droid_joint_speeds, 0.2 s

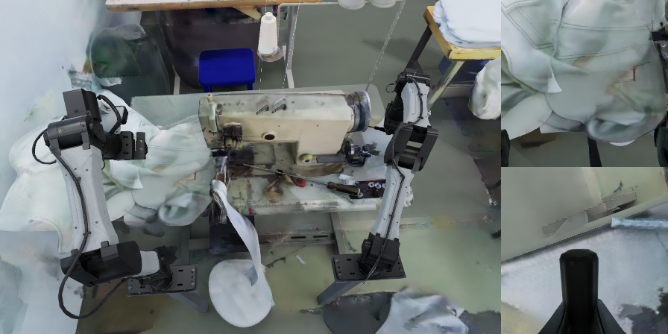R joints -21 151 146 -83 4 90, 473 -501 47, 1 -9 -100, -94 34 -4, 17. L joints 13 77 98 -84 7 12, 274 351 307, 46 -2 -89, -2 -100 1, 98. Camera -191 34 963, 51 -1 -86, -6 -100 -2

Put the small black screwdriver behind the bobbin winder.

[0.19, 0.00, -0.13, 0.09, -0.01, 0.41, 1.00, 0.00, 0.00, 0.00, 0.00, 0.00, 0.00, 0.00]
